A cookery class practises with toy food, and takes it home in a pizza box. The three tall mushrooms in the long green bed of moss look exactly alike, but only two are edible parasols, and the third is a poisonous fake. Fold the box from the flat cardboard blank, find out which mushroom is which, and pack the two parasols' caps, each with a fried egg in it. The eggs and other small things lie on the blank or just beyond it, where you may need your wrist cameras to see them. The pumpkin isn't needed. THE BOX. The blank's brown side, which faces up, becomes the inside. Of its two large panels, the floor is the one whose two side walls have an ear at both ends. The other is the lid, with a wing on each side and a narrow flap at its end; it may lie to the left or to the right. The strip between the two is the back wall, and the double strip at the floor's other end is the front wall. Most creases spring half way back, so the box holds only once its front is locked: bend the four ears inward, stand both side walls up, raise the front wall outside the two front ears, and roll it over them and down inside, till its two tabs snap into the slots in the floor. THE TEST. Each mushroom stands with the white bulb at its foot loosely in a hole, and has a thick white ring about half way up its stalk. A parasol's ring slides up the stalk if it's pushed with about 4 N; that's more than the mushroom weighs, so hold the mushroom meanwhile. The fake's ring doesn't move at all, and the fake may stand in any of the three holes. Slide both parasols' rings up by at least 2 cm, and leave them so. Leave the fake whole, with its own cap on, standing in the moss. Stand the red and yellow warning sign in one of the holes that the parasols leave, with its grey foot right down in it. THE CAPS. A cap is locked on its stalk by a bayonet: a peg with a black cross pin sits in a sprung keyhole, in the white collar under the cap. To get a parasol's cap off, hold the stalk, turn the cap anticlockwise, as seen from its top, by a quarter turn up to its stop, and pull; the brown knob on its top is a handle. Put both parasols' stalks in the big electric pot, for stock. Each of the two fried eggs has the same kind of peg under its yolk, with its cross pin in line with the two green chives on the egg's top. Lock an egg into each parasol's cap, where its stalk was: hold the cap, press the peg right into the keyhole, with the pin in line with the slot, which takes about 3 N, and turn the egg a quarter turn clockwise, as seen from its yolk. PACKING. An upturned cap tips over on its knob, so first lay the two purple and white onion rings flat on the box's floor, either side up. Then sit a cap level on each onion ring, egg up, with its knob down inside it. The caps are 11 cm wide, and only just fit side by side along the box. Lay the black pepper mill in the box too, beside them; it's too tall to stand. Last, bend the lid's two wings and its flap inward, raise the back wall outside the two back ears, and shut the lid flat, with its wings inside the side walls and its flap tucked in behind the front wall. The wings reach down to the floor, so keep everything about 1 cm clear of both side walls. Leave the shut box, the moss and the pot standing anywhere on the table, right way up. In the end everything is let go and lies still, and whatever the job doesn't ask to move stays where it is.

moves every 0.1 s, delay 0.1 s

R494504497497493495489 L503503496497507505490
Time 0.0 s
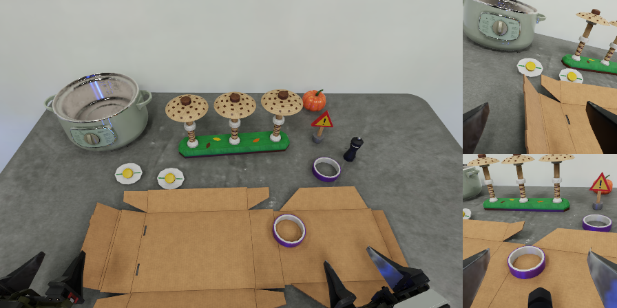C549 R549613293468518593595512530089 L422616295515521597596474491089

R488507494493485490489 L505506492493515509490
R480512490490477485480 L511508488489523514481
R477514488488473482485 L516510485488529516485
R476515486488472480478 L516510484489531517479
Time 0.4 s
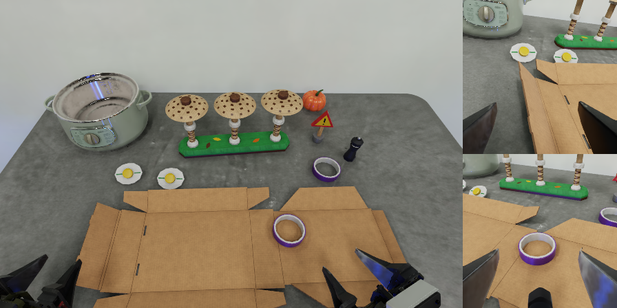C549 R544616290453535581587503549065 L423618292530536588595485474067

R477516486488472480485 L515510484489530517485
R477517485488472481478 L515510483489531518478
R478516485488472481485 L513511482489531519484
R480516485488472481478 L512512481488532518477
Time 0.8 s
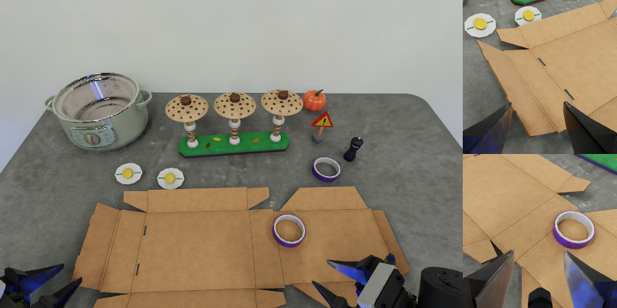C549 R535621286440559554564495577037 L427622286548558566582498443040

R482517485488472480484 L512512481488532519484
R482517484488473480479 L511513481487531519478
R482516484488473481486 L509513480487530519485
R486514486489478484484 L507511483488525516482
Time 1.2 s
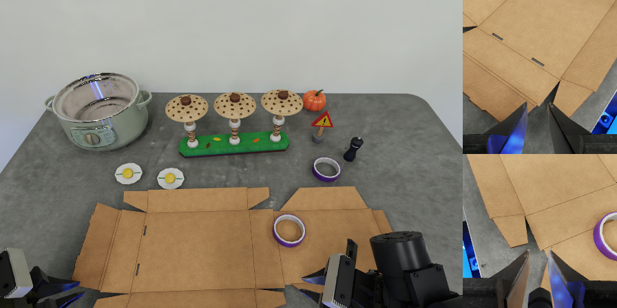C549 R528626281444579523532495595009 L431626281551579535553502416011

R490512488491482487491 L505509485490521513489
R496507491494490492500 L502505491494512507500
R499504494497496497500 L501502494497505502500
R501502496 L501500497
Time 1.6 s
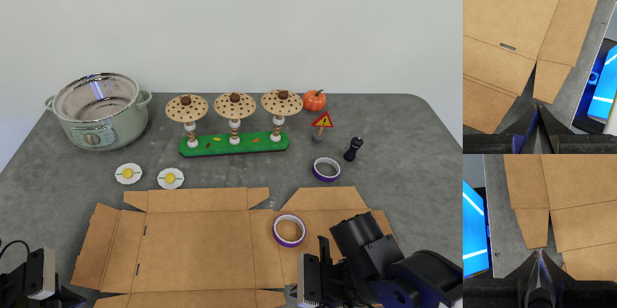C549 R526629279451587509518499598000 L432628278546587520538501408000

R500502496 L502500497
R500501497 L502500498
R500501497 L502500498
R500501497 L502500498
R500502496 L502500498
R500502496 L502500498
R500501497 L501499498
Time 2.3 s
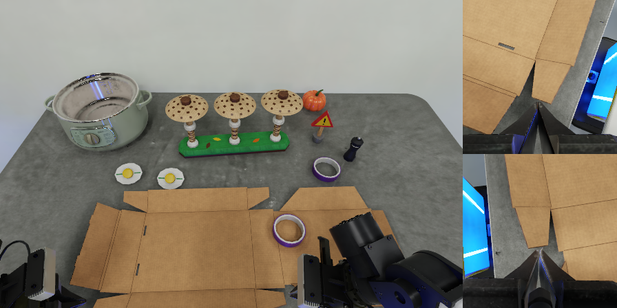C549 R526629278451587509518500598000 L432628277546587519538500407000

R499501498 L501499499
R499501498
R499501498
R499501498
R499501498
R500500498
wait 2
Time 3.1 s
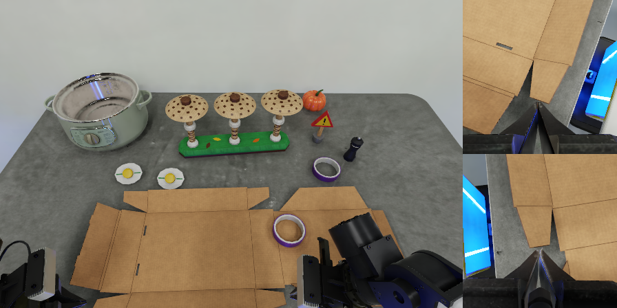C549 R526629278451587508517500599000 L432628277547587518537500407000

hold
hold
R499514500 L499514500
R499528502 L498529500
R496529504 L500533501
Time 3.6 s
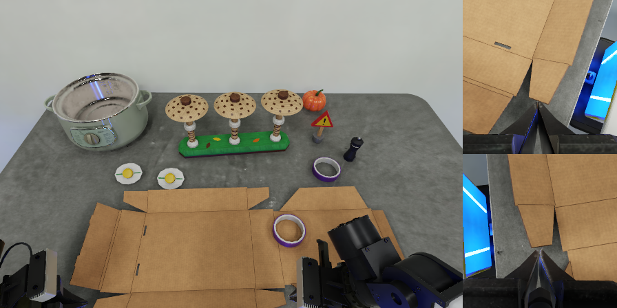C549 R526635277452587506517502599000 L432633276547587517537498407000

R493522506 L503527504502501501500
R487504508 L509508508
R484491510 L513493510
R480483511 L518485511
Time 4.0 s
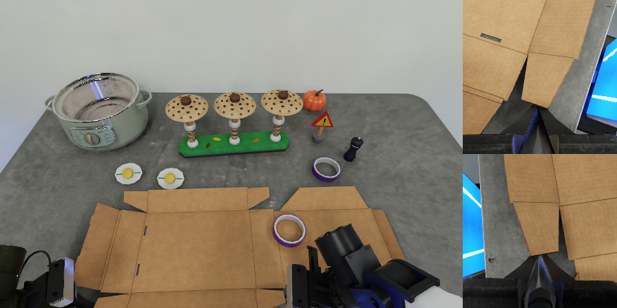C549 R522638280450586507516501599000 L435638278548586517534499406000

R479484509 L520483511
R479488505 L521486508
R479491502 L521489505
R487496500 L512495503
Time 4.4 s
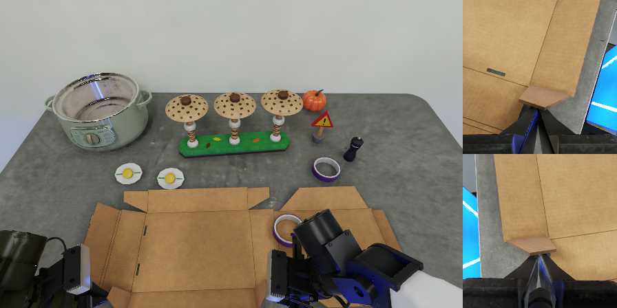C549 R515633282450586507515500599000 L443633280548586516534499406000

R495498501 L504497504
L500499504
L500499504
L500500503
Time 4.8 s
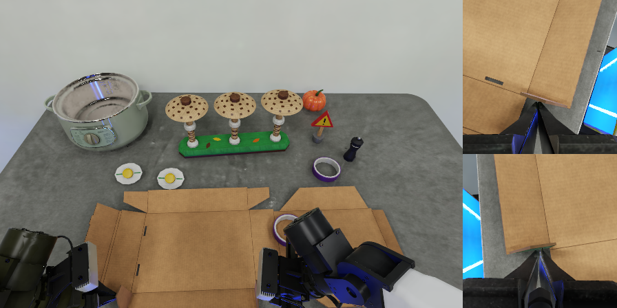C549 R512632282451587507516501599000 L445632280547587516536498407000

L500500503
L500499503
L499499503
L499500503
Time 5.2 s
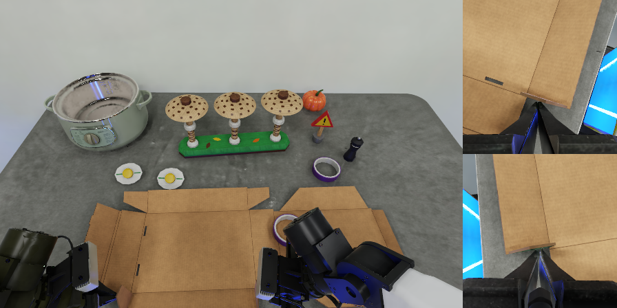C549 R512632282451587507517501599000 L445632280547587516536498407000

L499500503
L500500503
L500500503
L499500503
R500485501 L499485504
R500469502 L499471504
R504473515499499500500 L496473512501501501500
R510486526498498499500 L493483519499502503500
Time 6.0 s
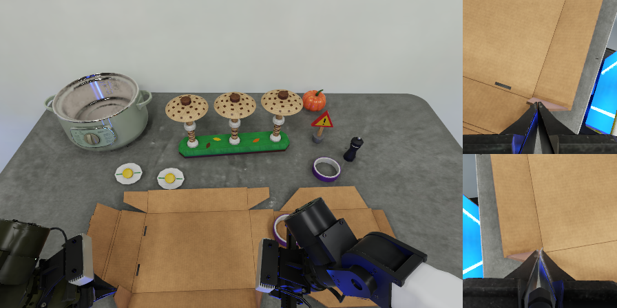C549 R512623286450586510517499598000 L445623283547586518535500406000

R515501545498497498500 L489495536498505504500
R516506558498495500500 L485502550499507505500
R517510565499495500500 L483507558500509506500
R516509565499494500500 L483506560500510507500
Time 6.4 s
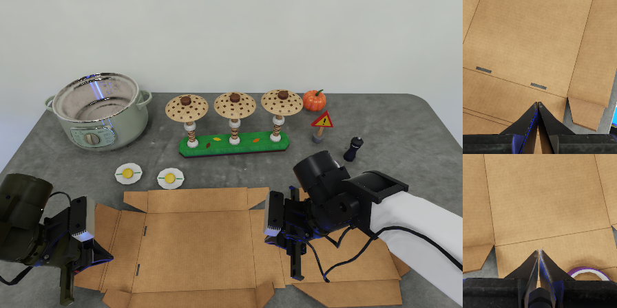C549 R518624309451587508516500599000 L440623300544589512530498404000

R515509564499494501500 L481507560499510508500
R516510562498495501500 L480508559499509508500
R514509548498495501500 L481509556499509507500
R510507534497496501500 L481509555498509507500
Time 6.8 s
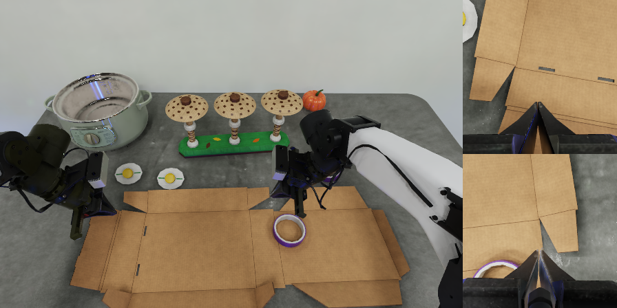C549 R523627333451587507512499599000 L434624323539592508520500402000

R504504514497497501500 L485508542497507506500
R501504500497498501500 L488508529497506506500
R500502495497499501500 L493505511497504504500
R500502495 L495504501498501502500
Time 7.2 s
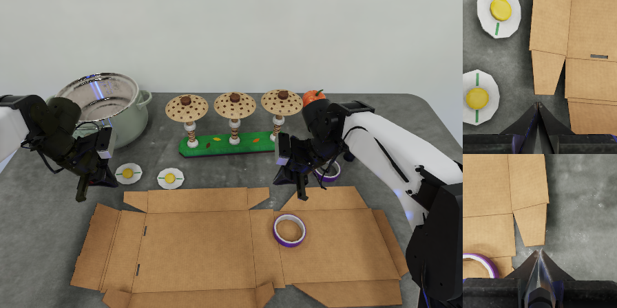C549 R525628339451587505510499600000 L430626340534594504511500401000

R500503496 L497503497
R500503496 L498504499
R500503496 L499503499
R500503496 L499503499
R500502496 L499503499
R500502496 L499503499
R500503496 L498503499
R500503496 L499503499
R500503496 L499503499
R500503496 L499503499
R500503496 L499503499
R500502496 L499503499
R499517498498498501500 L499518498
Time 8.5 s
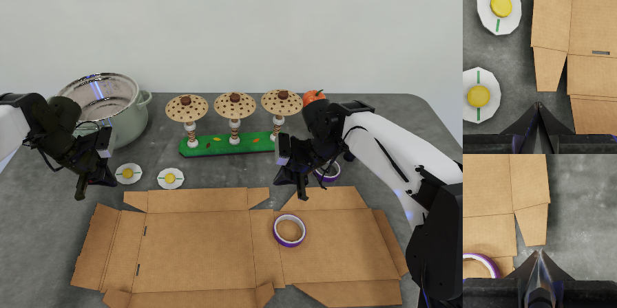C549 R525628339451587505510500600000 L429626339534594504511500401000

R499531500498498500500 L499533497
R497535501 L501536498
R494530501499498501500 L503531502
R488509498 L510510499
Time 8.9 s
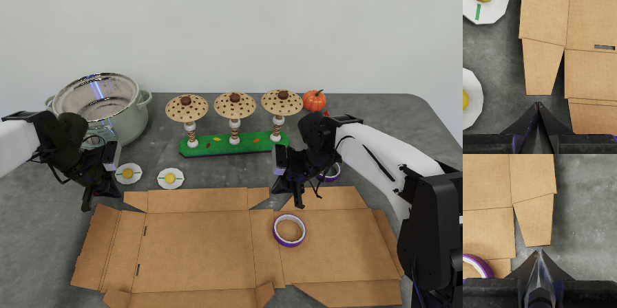C549 R524639339451587502508502600000 L430638337533594501511498401000

R484493493 L516494495
R479483490 L522483493
R477481488 L526482491
R476485490 L527487493
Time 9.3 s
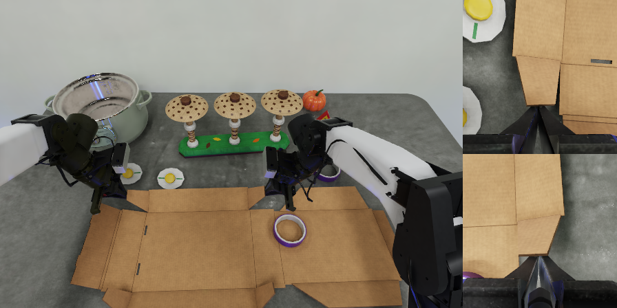C549 R518636337450586502506501600000 L435635336533594503510500401000

R477488493 L527490497
R487494496 L516495499
R495498497 L506499500
R501500498
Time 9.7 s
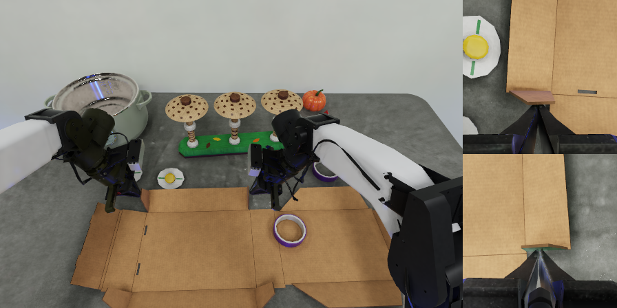C549 R511632336450586502506502600000 L444631335533594503510499401000

R501500498
R501500498
R501500498
R501500498
hold
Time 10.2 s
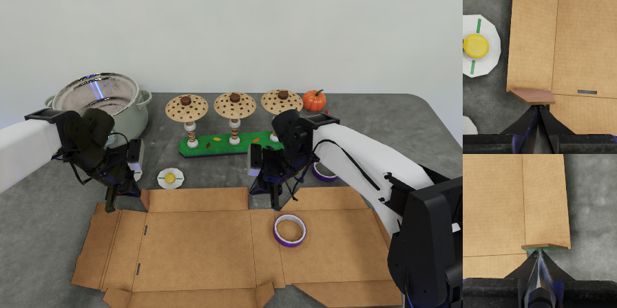C549 R511632335450586502506502600000 L444631335533594503511499401000

hold
hold
hold
hold
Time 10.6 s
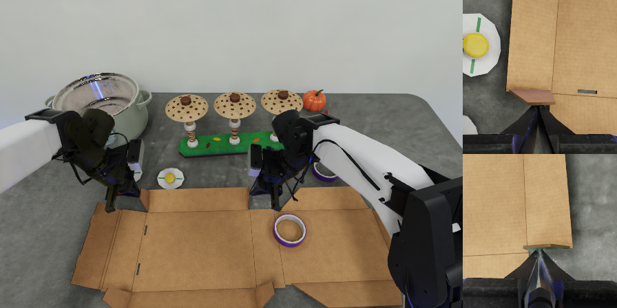C549 R511632335450587501506502600000 L443631335533594503511499401000

R499485500500500499514 L501485499500500501514
R499470501500500500505 L501470499500499501505
R487475501500499501512 L511473490500499500507
R476490499499498502509 L519483480500499499500
R456511498498496504537 L534501466499498498525
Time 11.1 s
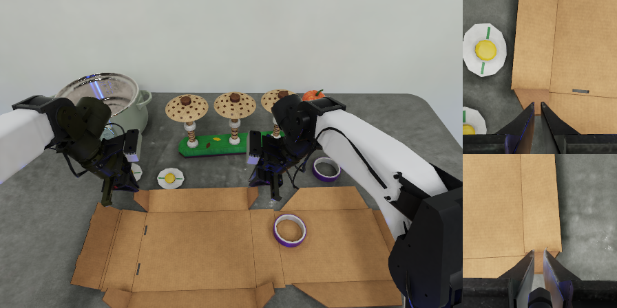C549 R507623336449586502506500600014 L446623332532595503512499401009

R444524500498495506530 L543511459500496497521
R448523502499495506533 L550514457502495497531
R459517503500497505518 L550514460503494496522
R479508503500499503509 L540510470503494497522
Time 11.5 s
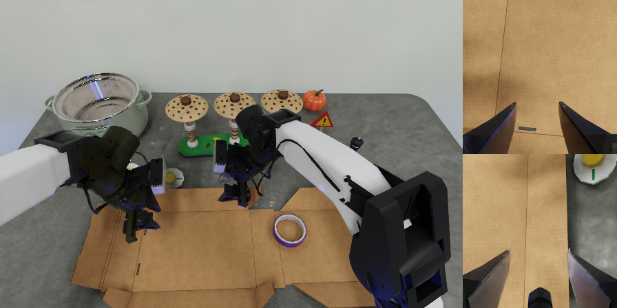C549 R489630336444583498499502600058 L463629313534594502516497401048

R492504502 L530507479503495497512
R499502501 L515502492503496498506
R499503501 L507499500502498499500
R499503500 L501498504
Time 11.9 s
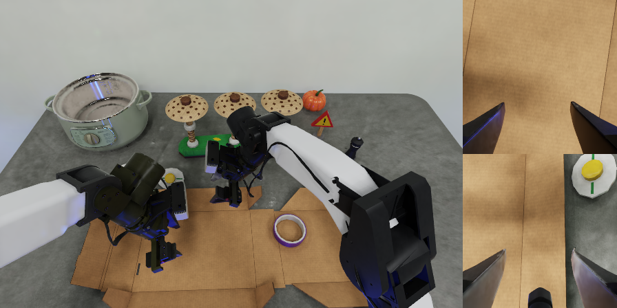C549 R487631336444583498499502600059 L471631307536593505520497402059

R499503500 L501498503
R499503500 L501498502
R499503500 L501498502
R499503500 L501498502
R499503500 L501498502
R499503500 L501498502
R499504500 L501498502
R500504500 L501498501
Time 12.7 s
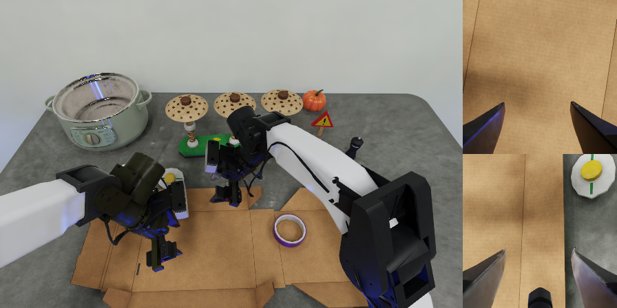C549 R487631337444583498499502600059 L471631307536593506520498402059

R500503500
R499503500
R499503500 L501514502
R499503500 L501529504
R499514501 L500535504
R499524503 L500529504
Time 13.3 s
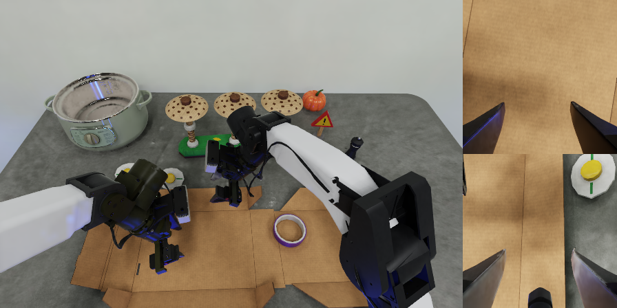C549 R487632336444582498499502600059 L471639308536593505520498402059

R500529505501500501500 L501520504
R499528507 L501517503
R498519503 L501509502
R499514497 L500506501
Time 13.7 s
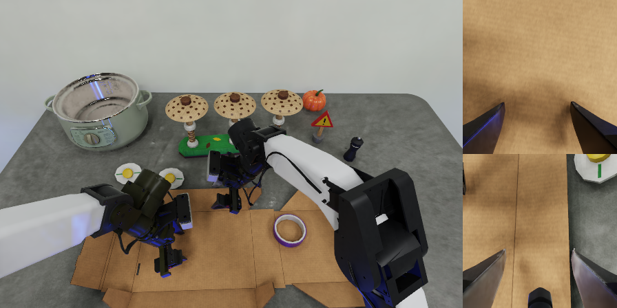C549 R487642337443582498500502600059 L471644309537593507521499402059

R498500492 L498506498
R498488487 L498506498
R497483482499499500477 L498506498
R496483479498499500477 L498506498
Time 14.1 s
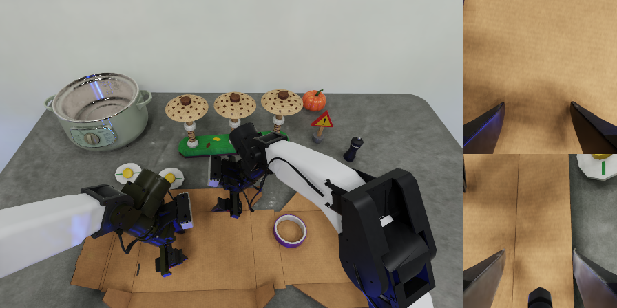C549 R487640337443582501500499600055 L471644309537593507521499402059

R495491481496499500460 L498506498
R495499483495499500460 L498506498
R496504485494499499473 L498506498
R497505488495498499492 L498506498
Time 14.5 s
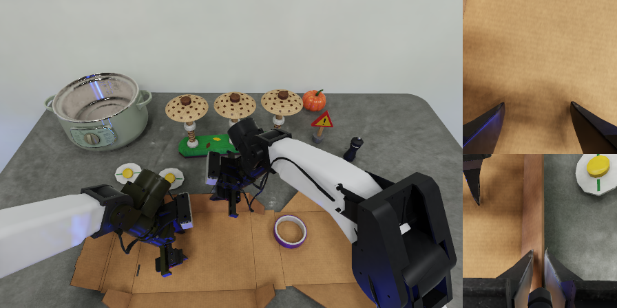C549 R486635333442581501501499600007 L472644309537592507521499402059

R498508496499499498495 L498505499
R498508500 L498505499
R498508501 L498505498
R498508501 L498506498
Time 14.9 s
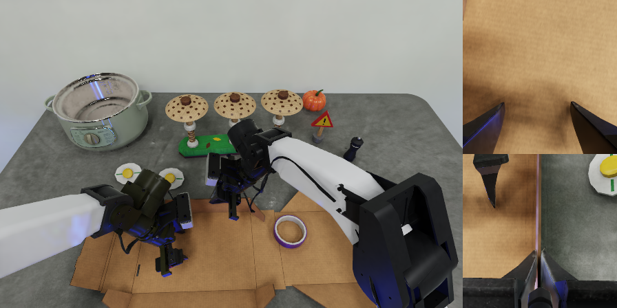C549 R486634331442581498500503600003 L472644309537592507521499402059

R498508501 L498506498
R498508501 L498505498
R498508501 L498505498
R498508501 L498506498
R498508501 L498506498
R498508501 L498505499
R498508501 L498506498
R498508502 L498505498
R498508502 L498505499
R498508501 L498487498
R498508501 L498469498
R499508502 L494453496500500499500
R500508502 L491448494
R500508502 L474460483501499495500
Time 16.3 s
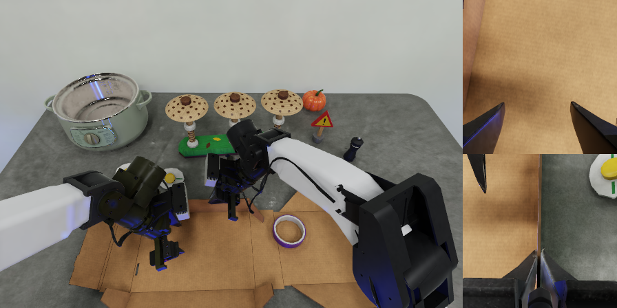C549 R486634331441581498500502600002 L470632309537593508521500402059

R500508501 L460470474502498492500
R500509501 L449478468503497490500
R500508502 L446480468504497488500
R500508502 L446487466505498487509
